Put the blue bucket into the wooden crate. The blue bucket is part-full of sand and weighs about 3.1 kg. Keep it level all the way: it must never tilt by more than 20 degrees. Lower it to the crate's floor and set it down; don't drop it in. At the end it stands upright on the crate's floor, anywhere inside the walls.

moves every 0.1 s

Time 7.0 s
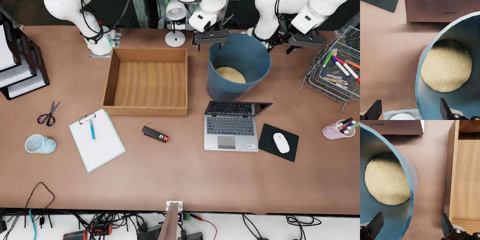C572 R532656386511599502401511502089e411587426 L610656381491600502401491504089e630576499

R506498499 L493498509498498501500
R504497497 L493498508
R502497497 L494498507
R502497497 L494498507
R502497497 L495498506
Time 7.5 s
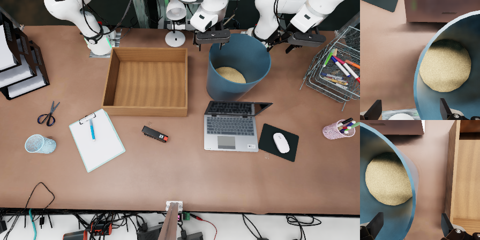C572 R533656386510599501401510502089e413588425 L609656382490600501401490503089e631577500

R502497498 L496499505
R502499499 L498499504
R502500500
hold
hold
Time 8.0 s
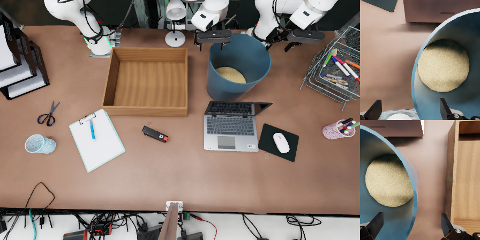C572 R534656385510600500401510503089e414589425 L608656384490599500401490502089e631579503

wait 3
L500500498
L500500498
L500500498
L500500498
L500500498
L500500498
L500500498
L500500498
L500499498
L500498498
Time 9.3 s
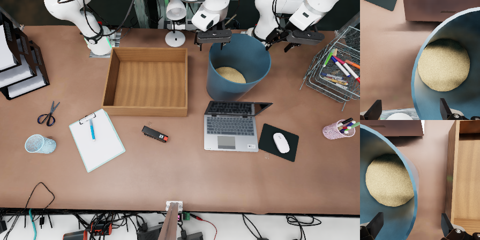C572 R534656385510600500401510503089e414589425 L608656384490599501401490502089e631579502

L500498498
L501499498
L501499499
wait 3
R498503496 L500504496
R498507492 L499508492
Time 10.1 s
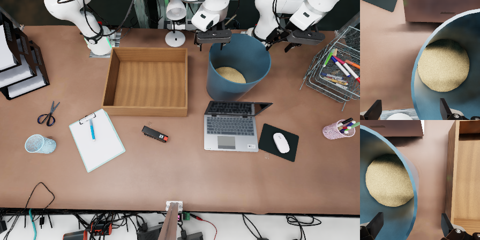C572 R534656385510600500401510504089e414590425 L608656383490599500401490502089e631578501

R499520492 L497521492
R501533494 L496533492
R505542496499499499482 L495542495500500500482
R509547497499498498482 L494547499500501500482
R510542498499499498461 L494542502499501500461
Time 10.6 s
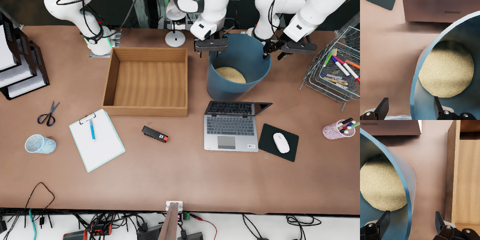C572 R533664384509600501400509504073e414590424 L608664381490599501401490501072e630575497

R509535497499499498476 L494535503499502500476
R507523496499499498460 L495522503498502501460
R506513495499500498460 L497513502498502501460
R505507494499500498460 L497507501498502501460
R506505494499500498466 L498505501498502500466
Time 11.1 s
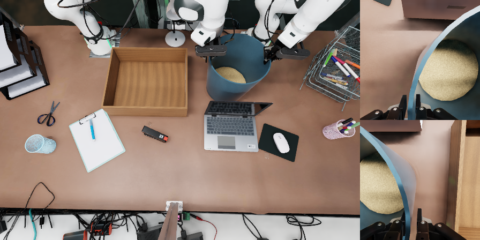C572 R534672384509600501400509503013e414591423 L606672381490599502401490501014e630573494

R505505495499500498483 L498505501498502500482
R501506495499500500491 L500505501498502500491
R501505495499500500491 L500505501498502500491
R501505495499500500491 L500505501498502500491
R501505496 L500505501
R501505496 L500505501
R501505496 L500505501
R501505496 L500505501
R501502496 L500502501
R501498496 L500498501
R501490496 L500490501
R501483496 L500482501
R501474495 L500474501
R501466495 L500465501
R501461496 L500460501
R502456496 L500455499497501500491
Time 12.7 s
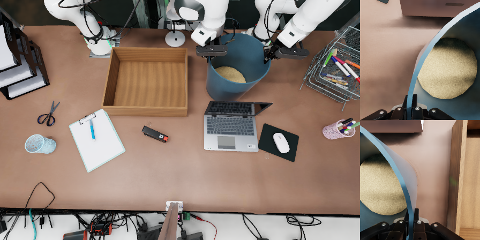C572 R534671384509600501400509503009e415592423 L606671382490599504401490501009e630573494

R503456496 L501457497496501500491
R503459496 L501459496495501500491
R504463497 L502463497495501500491
R504466498 L502465497495500500491
R504466498 L502466498495500500491
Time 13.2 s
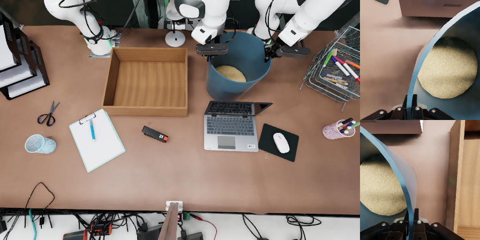C572 R534669383508600501400508503009e415592423 L606669382490599504401489502009e630574495

R504466498 L502466498495500500491
R504469499 L502468498495500500491
R505475499 L503475498496500500491
R505484501 L503484499497500499491
R504493502 L502494499
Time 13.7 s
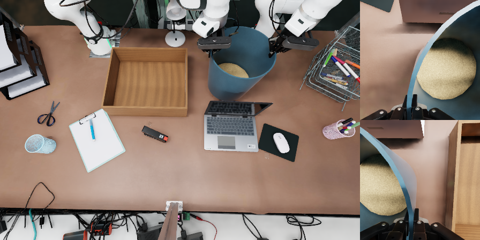C572 R535661382509600499400509502009e415591424 L606660381489599500401489502009e631576499

R502500502 L500502499
R501502502 L499506499
R501503502 L499507498
R501503502 L499507498
R500496502 L498499498
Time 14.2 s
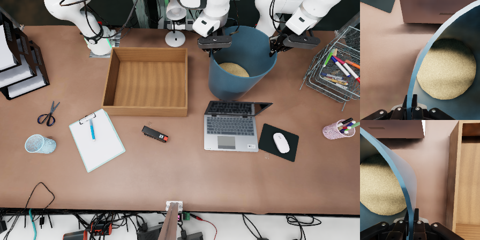C572 R535660383509600499400509503009e415591424 L606659382490599500401490502009e631577500

R500488501 L498491498
R495472500 L493476497
R490457500 L488461497
R478444501 L476447498
R468436500 L466440498
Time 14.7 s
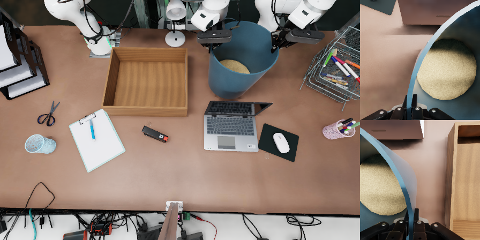C572 R533652383510600500401510503009e413588426 L604651382491600500400491503009e631577500

R453437500 L451442498
R442442500 L440447499
R438455500 L436460499502500503491
R438467501 L436472498503501503491
R441476502 L439481496504501503491
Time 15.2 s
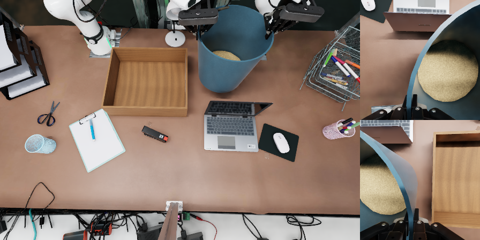C572 R517635383510599500401510503009e401577430 L589634382492600496400492502009e631576499

R444485502 L441488496505501502491
R445489501 L442491496505501502491
R446492500 L442493495504501502491
R445494500 L442495495504501502491
R444495499 L441497494503501502491
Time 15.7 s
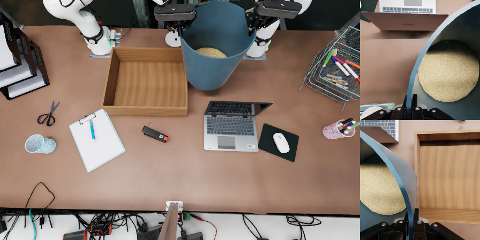C572 R497631384509600502400509504009e385568440 L569630383492600498400492502009e628571491

R444496499 L440498493503501503491
R443496499498499499491 L440499493503501503491
R444496499 L440499493503501503491
R444496499498499499491 L440499493503501503491
R444496499497499498491 L441499493503500503491
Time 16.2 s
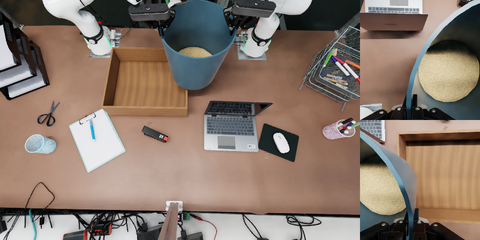C572 R478631384509600502400509504009e373564450 L550630383493600498400493502009e624568483

R445496499497499498491 L441499493503500503491
R445495499497499498491 L441499493503500503491
R445494499497499498491 L441499493503500503491
R446494499497500499491 L442499492503500503491
R447493499497500499491 L443499491503500503491
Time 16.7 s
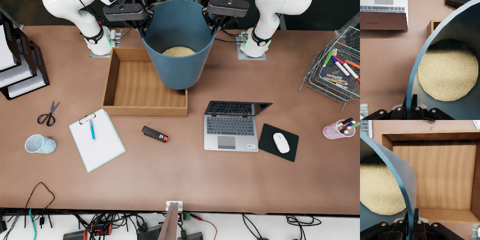C572 R459631384509600502400509503009e362563461 L531630385492600498400492502009e619565473

R447493499 L443499490503501502491
R447493499 L443498489503501502491
R447492499 L444498489502501502491
R447494499 L443501489502500502491
R447496499 L443503490502500502491
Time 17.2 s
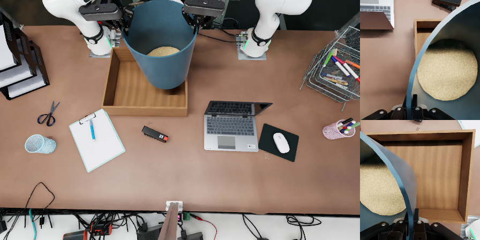C572 R441632384510599502401510503009e353564471 L512630385491600498400492502009e613563460

R456497499 L453504489502500502491
R458504500 L454511489503500502491
R458510500 L455518489502500502491
R465510499 L462518489
R467518498497499501491 L463526489
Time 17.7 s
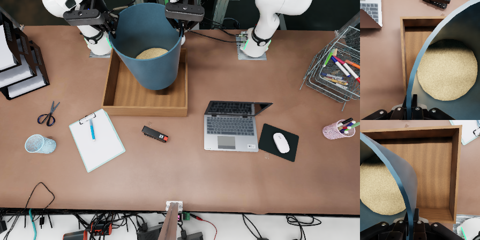C572 R427637386511599504401511504009e347567478 L499635386492600499400492503009e608564447

R469523497496499501491 L465532489
R472523496495498501491 L469531488
R475528496495498501491 L472537489
R478531496495498501491 L475541490
R481531496495498502491 L478541491
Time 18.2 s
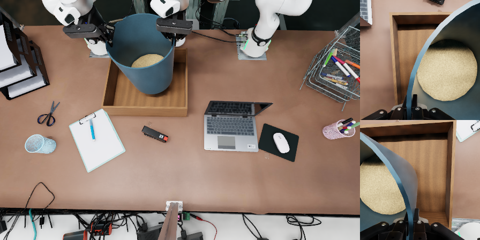C572 R419650386512599504401512505009e345568482 L491648385492600500400492503009e604566438

R486533497495498502491 L483545492
R490533497495497502491 L487547493
R493525497495497502491 L490539494
R495521496495497502491 L492535495
R497517495495497502491 L494530495
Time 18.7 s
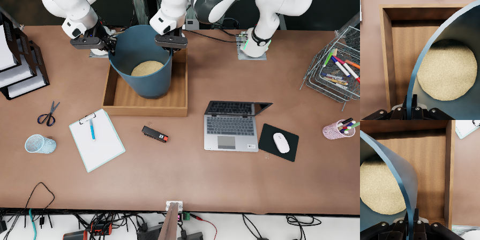C572 R416664386512599503401512506009e345569482 L488662384492600501400491503009e601569431

R498512494496497502491 L496524495
R499509493496497502491 L497522495
R500507493497497502491 L498520495
R501503493497496502491 L499515495
R502502492497496502491 L499515495
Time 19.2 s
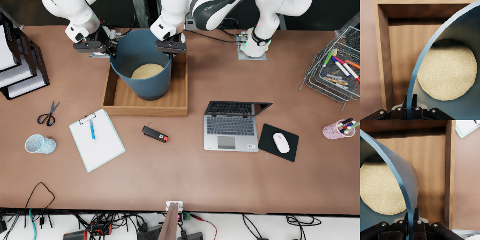C572 R415670387512599502401512506009e345569482 L487668384491600501400491504009e600570429

R502502492497496502491 L500514495
R502501492497497502491 L500512495
R502504493497497502491 L500515496
R502507493498497502491 L500518496
R502509494498497503491 L500521497
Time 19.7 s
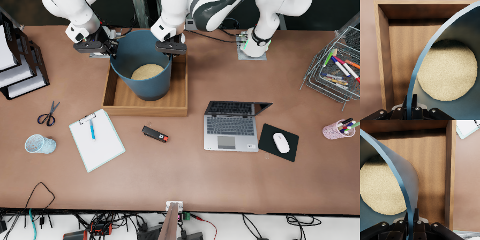C572 R416670386513599501401513506009e345568482 L487669383491600500400491503009e600570429

R501512494498497503491 L499523497
R501512494498497503491 L499523498
R501513495498497503491 L499522499
R500513495499497503491 L498521500
R500513496499497503491 L498521500
R500513496499497503491 L498520500
R500513496499497503491 L498520500
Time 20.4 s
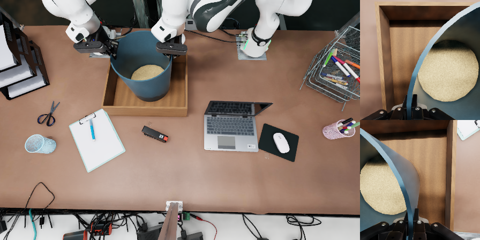C572 R416670386513599501401513505009e345568482 L488669383491600500400491503009e600570429

R500513496499497503491 L498520500
R500513496499497503491 L498520501
R500513496499498503491 L498520501
R500513496499498503522 L498520500501500501522
R500513496499498503522 L498520501501500501522
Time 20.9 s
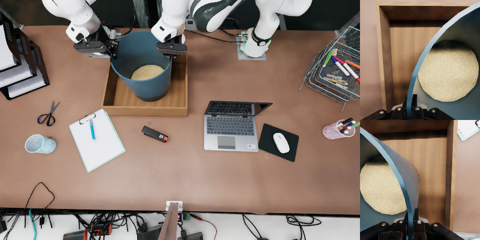C572 R416670385513599500401513505014e345568482 L487669382490599499401490503014e600570429

R500513496499498503522 L498520501501500501522
R497513500501498504513 L503522502502500499512
R494512503502498504500 L507523503502500498500
R492507502502499503500 L507519502
R493503501 L505512501
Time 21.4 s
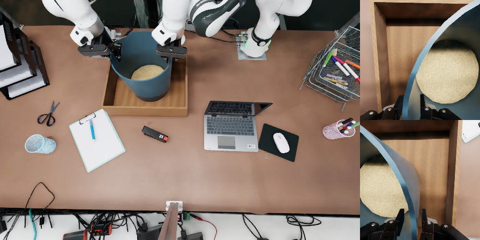C572 R417673385511599500401511503031e347567479 L487674383489599500401489502031e599571427

R493499500 L503504501
R495497501 L501498500
R497497502 L501496500
R498497503 L501496500
R498491503500500500522 L501490500500500500522
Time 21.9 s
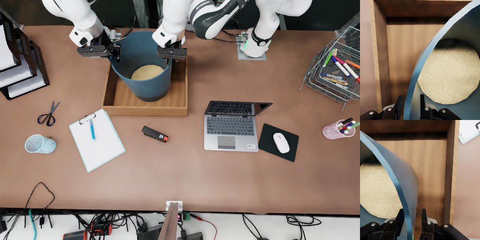C572 R416674384510599500401510503031e348567479 L487675383490599501401490502031e599571427

R498485503500500500522 L502484500500500500522
R497470502500500500540 L504469500500500500540
R495456502500500499531 L506456501500500500530
R494442501499501499536 L509443502501500499536
R493434501499501499526 L510434504502500499527
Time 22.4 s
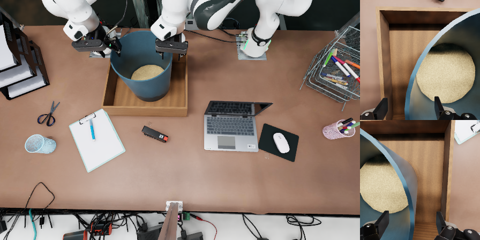C572 R415663384509600501400509502082e346568482 L487665381490599497401490502081e601569431

R493435502499501499513 L510435505503501500514
R493440502 L509440506504502500500
R495453502 L508454507504502501500
R496465502 L506466507505502501500
R497479501 L504481507505503501500
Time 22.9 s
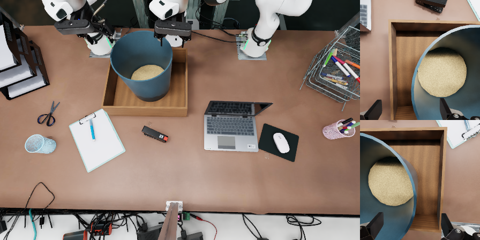C572 R413645385509600500400509502089e344570486 L490646381490599495400490500089e604567437

R498488501 L503490507506503501500
R498493501 L502495507506503501500
R499495502 L502496507506503501500
R499495502 L502496507506503501500
R499495502 L502496507506503501500
